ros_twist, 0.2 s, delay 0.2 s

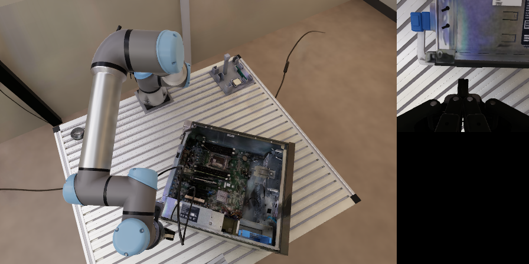R 652 -235 151, -11 9 -99, 68 73 0, 0. Camera 769 -145 997, -41 22 -89, 48 88 0

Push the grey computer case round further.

twist: {linear: {x: -0.001, y: 0.002, z: 0.002}, angular: {x: 0.00, y: -0.02, z: 0.01}}
gripper: {position: 0.000}
